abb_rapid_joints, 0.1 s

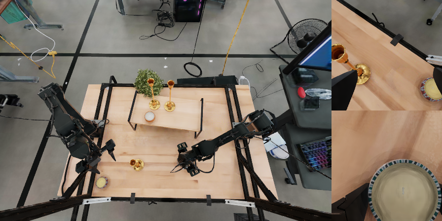R joints 25 110 59 -14 0 1, -169 -85 19, -17 37 -91, 91 41 0, 63. L joints -48 51 46 -41 0 1, -207 285 211, -53 -45 -72, -65 76 0, 79. Camera -252 7 928, 42 1 -91, 2 -100 0
T_ROB_R: MoveAbsJ [25.2,109.7,58.9,-13.8,-0.5,0.9], vmax, fine, tool0;
T_ROB_R: g_MoveTo 62.6;
T_ROB_L: MoveAbsJ [-48.1,51.1,46.5,-40.8,0.3,0.7], vmax, fine, tool0;
T_ROB_L: g_MoveTo 79.3;

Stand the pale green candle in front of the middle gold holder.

T_ROB_R: MoveAbsJ [25.2,108.9,59.5,-15.1,-0.5,0.9], vmax, fine, tool0;
T_ROB_R: g_MoveTo 21.6;
T_ROB_L: g_MoveTo 79.8;
